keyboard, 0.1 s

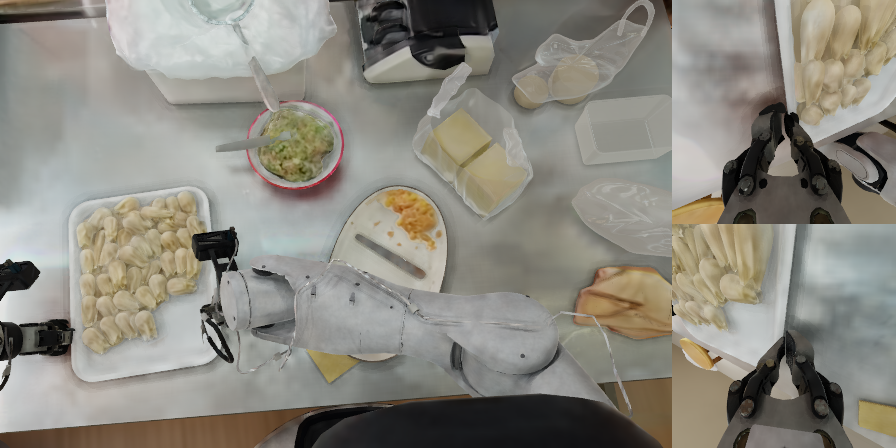R -194 985 152, -41 91 8, 89 37 26, 0. L -452 988 109, 35 92 16, 93 -36 3, 0. Camera 1005, 0 95 30, 100 0 0

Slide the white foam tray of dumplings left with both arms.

R> a3 s1 L> a2
